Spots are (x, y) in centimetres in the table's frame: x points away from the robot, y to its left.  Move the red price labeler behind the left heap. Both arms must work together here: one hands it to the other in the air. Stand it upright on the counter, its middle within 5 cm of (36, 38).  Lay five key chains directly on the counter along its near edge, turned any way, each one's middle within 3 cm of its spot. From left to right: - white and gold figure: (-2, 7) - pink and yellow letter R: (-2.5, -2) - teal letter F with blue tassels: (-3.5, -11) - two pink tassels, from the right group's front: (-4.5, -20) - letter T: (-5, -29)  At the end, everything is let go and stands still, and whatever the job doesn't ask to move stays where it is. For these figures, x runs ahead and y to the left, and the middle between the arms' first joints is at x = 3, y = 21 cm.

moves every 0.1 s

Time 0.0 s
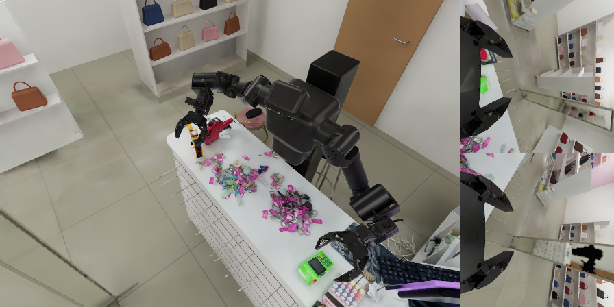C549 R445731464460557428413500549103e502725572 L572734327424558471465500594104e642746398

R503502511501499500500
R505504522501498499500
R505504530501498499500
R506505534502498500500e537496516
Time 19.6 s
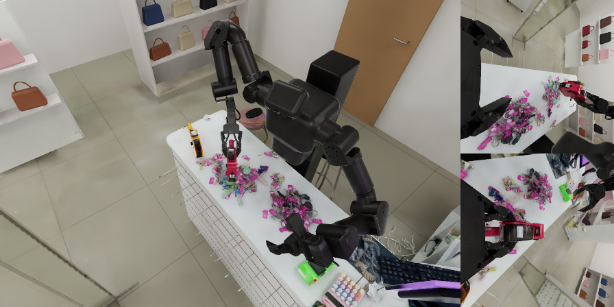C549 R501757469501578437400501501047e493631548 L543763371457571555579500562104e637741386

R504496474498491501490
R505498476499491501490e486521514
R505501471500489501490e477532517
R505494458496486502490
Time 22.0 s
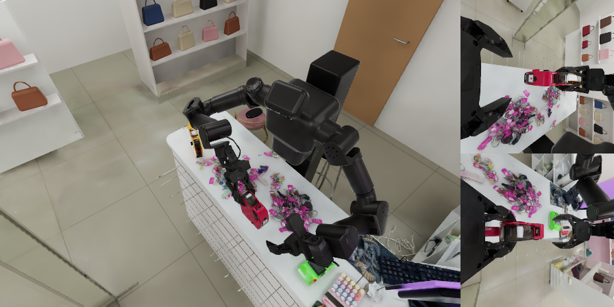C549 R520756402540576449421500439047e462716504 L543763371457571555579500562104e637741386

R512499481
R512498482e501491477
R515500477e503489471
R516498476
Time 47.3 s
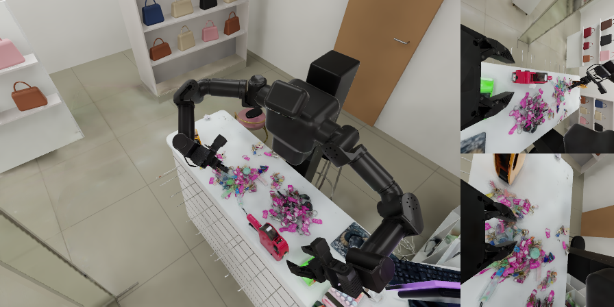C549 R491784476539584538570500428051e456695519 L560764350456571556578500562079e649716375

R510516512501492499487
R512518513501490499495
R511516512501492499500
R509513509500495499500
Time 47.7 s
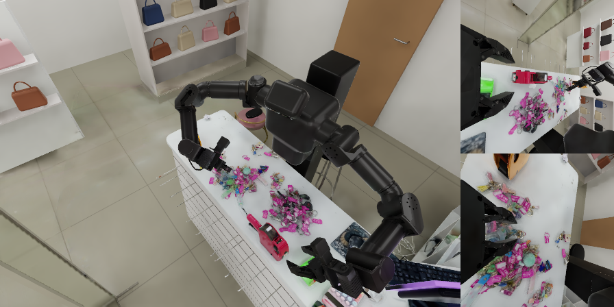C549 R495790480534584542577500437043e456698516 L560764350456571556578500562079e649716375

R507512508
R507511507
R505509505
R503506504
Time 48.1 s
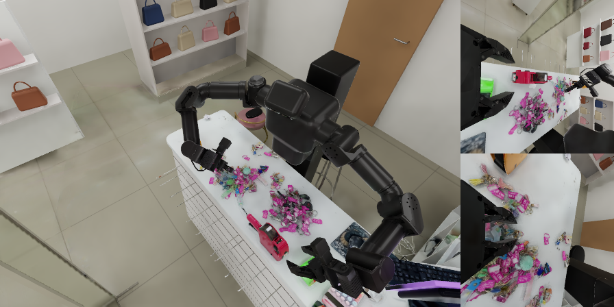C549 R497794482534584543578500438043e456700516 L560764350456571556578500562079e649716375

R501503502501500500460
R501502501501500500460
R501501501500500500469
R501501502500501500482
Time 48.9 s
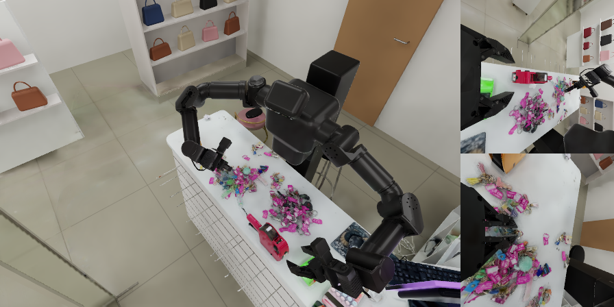C549 R497794484534584543578500438019e456700518 L560764350456571556578500562079e649716375

R499499520
R500498518
R500497512
R499489509
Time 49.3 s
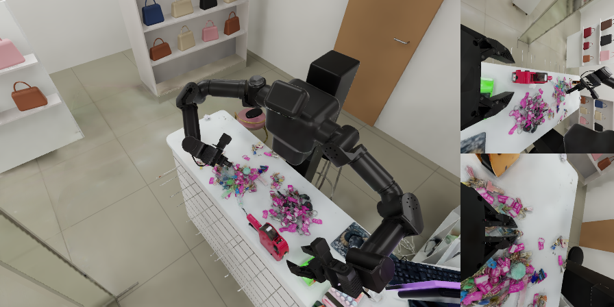C549 R497793490534583543578500438019e457699524 L560764350456571556578500562079e649716375

R498481510
R499486505
R500495501
hold
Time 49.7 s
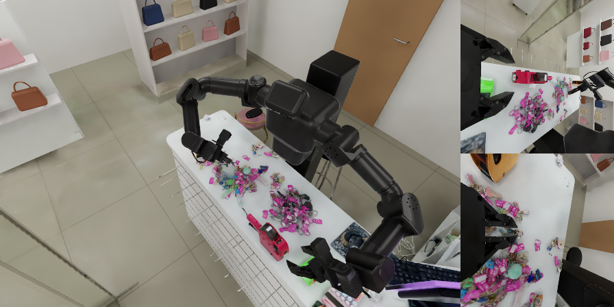C549 R496789492534583543578500438019e457697527 L560764350456571556578500562079e649716375

hold
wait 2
R504499508500504500490
R509499516500508500490
R514500524500512500490
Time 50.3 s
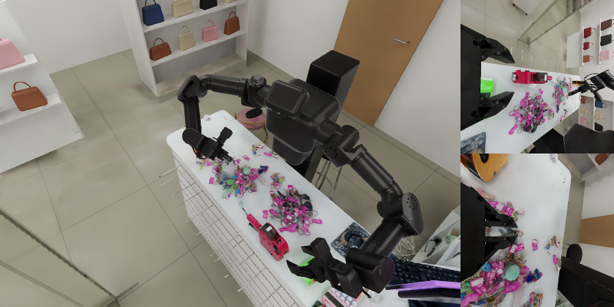C549 R499789496537584540573500432019e459696535 L560764350456571556578500562079e649716375

R518499529500514500490
R514499523500511499490
R514499523500511499490
R516500528500513500490
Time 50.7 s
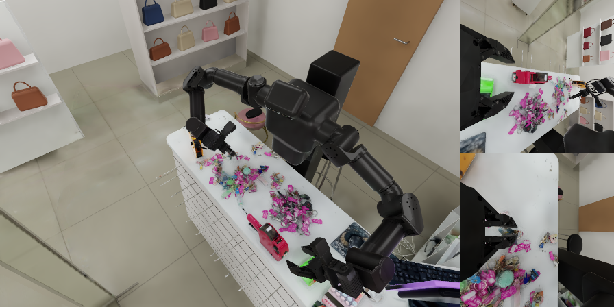C549 R505788506544584533560500420019e466694551 L560764350456571556578500562079e649716375

R516500525501511500490
R516499524501512500490
R517499528500514500490
R515500524500512499490
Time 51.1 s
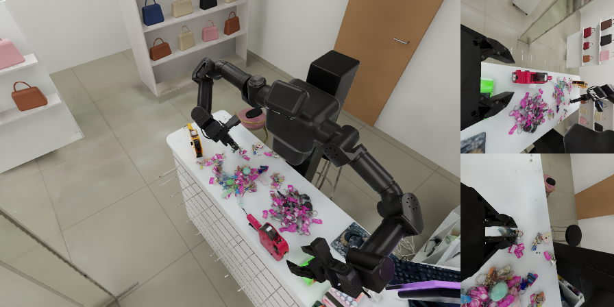C549 R511788517549584525545500411019e478692567 L560764350456571556578500562079e649716375

R516499524500512499490
R517499529500513500490
R515499525500511499490
R515499524500512499490
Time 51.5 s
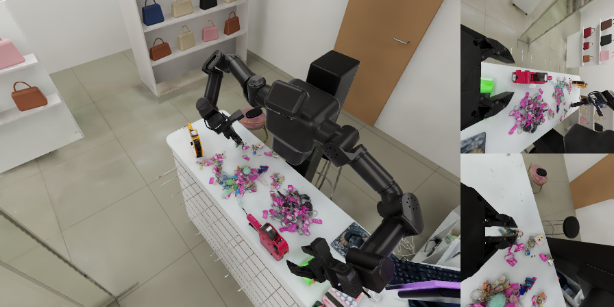C549 R516788527552584515529499404019e493688579 L560764350456571556578500562079e649716375

R517500528500514500490
R516499524501511500490
R515499524501512500490
R517499528500514500490
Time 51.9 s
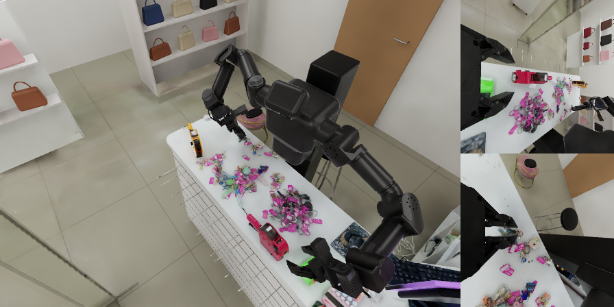C549 R523788537554584505511499401019e510684586 L560764350456571556578500562079e649716375

R514499525501511499490
R511502520501509499490
R511504520500510500490e531498504
R509510515501507500490e520504503
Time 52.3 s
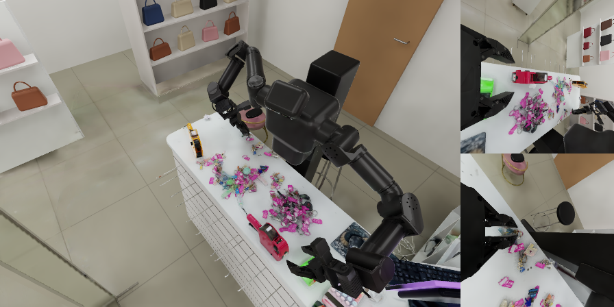C549 R528789545555584499498500400019e522681588 L560764350456571556578500562079e649716375

R503517505
R499513500
R499508500
R499504501500500500517
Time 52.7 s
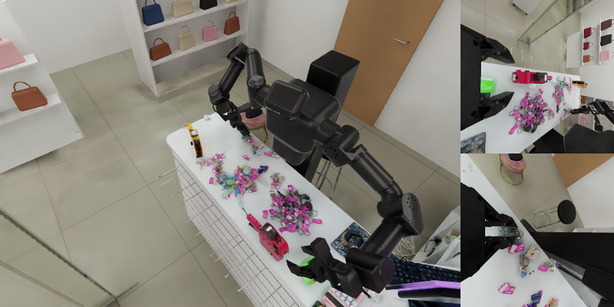C549 R528793546555584498496500400020e522684588 L560764350456571556578500562079e649716375

R499501501500500500517
R499501500500500500513
R499501500500500500505
hold
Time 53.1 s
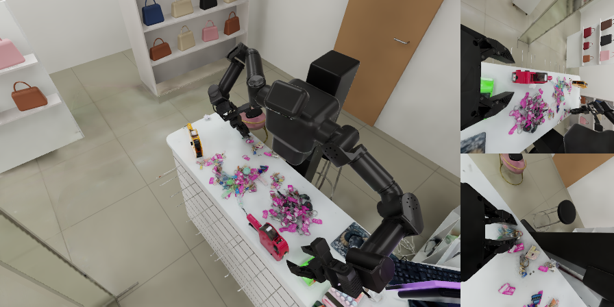C549 R528794546555584498496500400033e522684588 L560764350456571556578500562079e649716375

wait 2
R497490500
R494480500
R493476502
R493476502
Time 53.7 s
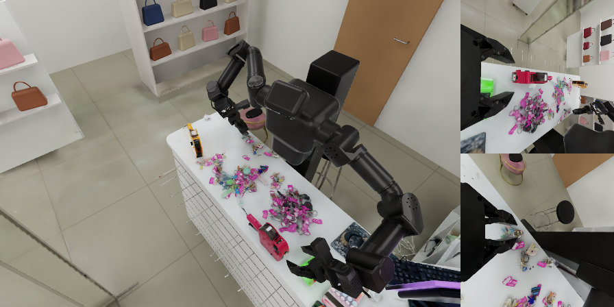C549 R525786546555584498496500400033e523680588 L560764350456571556578500562079e649716375

R496485502
R500495502
R502499501
hold
hold
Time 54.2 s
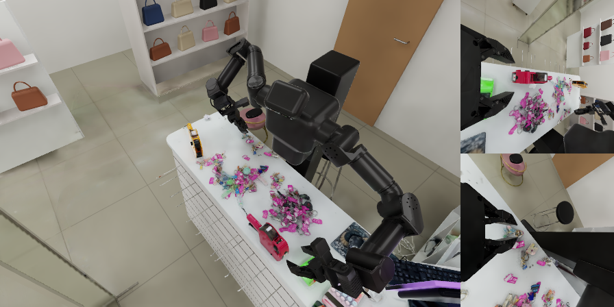C549 R525784546555584498496500400033e524678588 L560764350456571556578500562079e649716375

R496499495501504501526
R490499489501507501526
R482500481502512502519
R477500476503515503507
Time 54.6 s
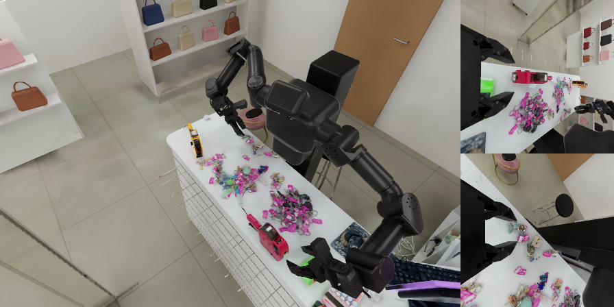C549 R520783540552585492482502402058e524678588 L560764350456571556578500562079e649716375

R476499474503516504500
R476499473503516504500
R485499484502509502500
R485499483502509502500
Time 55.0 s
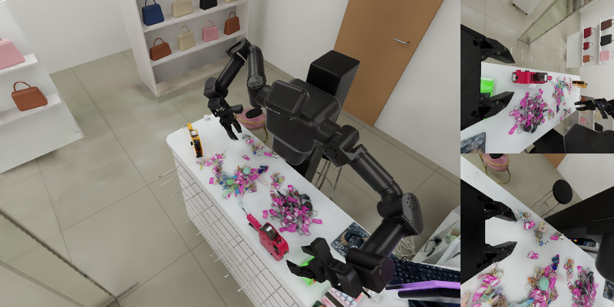C549 R512783531547587487463506407059e524679588 L560764350456571556578500562079e649716375

R478500476503515503500
R485499483501509502500
R485499482501509502500
R478499476503515503500
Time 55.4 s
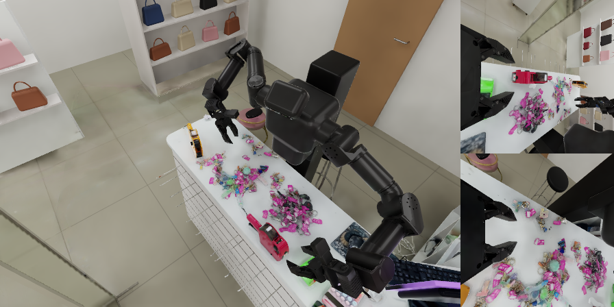C549 R504783523541589482446508416059e523680588 L560764350456571556578500562079e649716375

R485498482501509503500
R485498481501509503500
R478499476503514503500
R485499482501508502500
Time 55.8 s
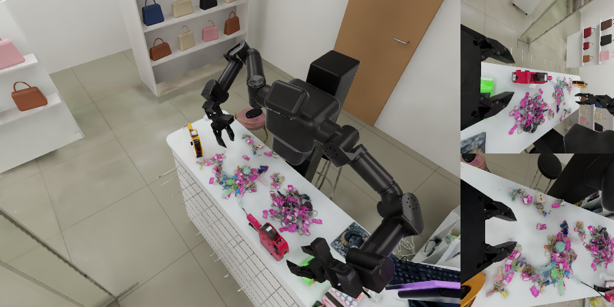C549 R497783516535591479433508426059e521683588 L560764350456571556578500562079e649716375

R485499481501509503500
R478499476502515503500
R486498482500509502500
R484498482501509503500
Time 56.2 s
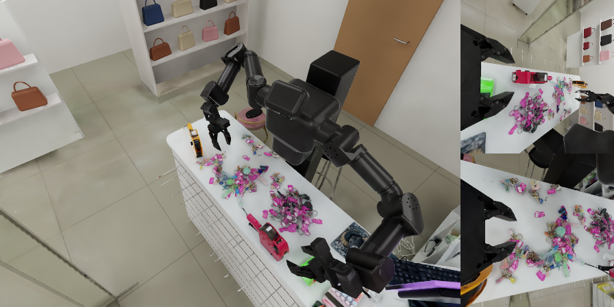C549 R490783509528593476421508439059e517686588 L560764350456571556578500562079e649716375

R478499477503514503500
R486498481501508502500
R484497481501509502500
R477499478503515503500
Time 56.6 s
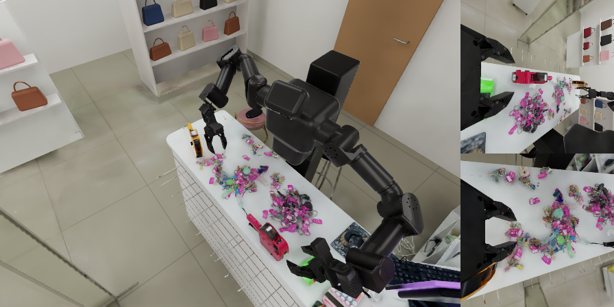C549 R484783503522594475412508452059e511690586 L560764350456571556578500562079e649716375

R484498482501508503500
R484497482501508503500
R477499478503514503500
R483497482501508503500
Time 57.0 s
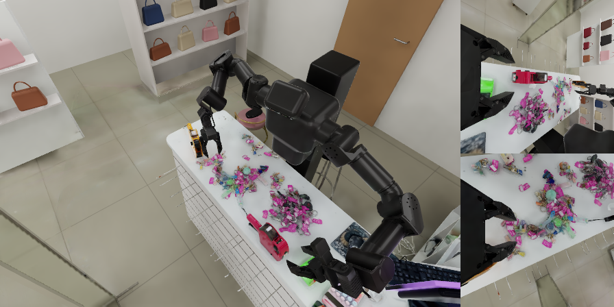C549 R475783494513596476405506470059e497695581 L560764350456571556578500562079e649716375

R481496483501508503500
R477499483502513502500
R478497484501509503500
R480497487501507503500e478496485
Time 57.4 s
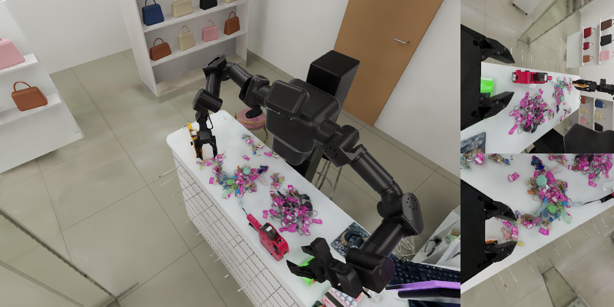C549 R469783488508597476401504484059e488697575 L560764350456571556578500562079e649716375

R482498489502508503500e477493484
R481497491502507503500
R484497492501506502500
R488499495501505501500
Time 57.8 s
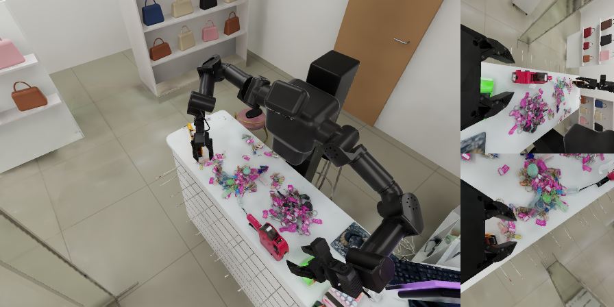C549 R463782485503597478400502494059e480695569 L560764350456571556578500562079e649716375

R490499496501504501500
R492499497501503501500
R492499497500502501500
R493500497500503501500
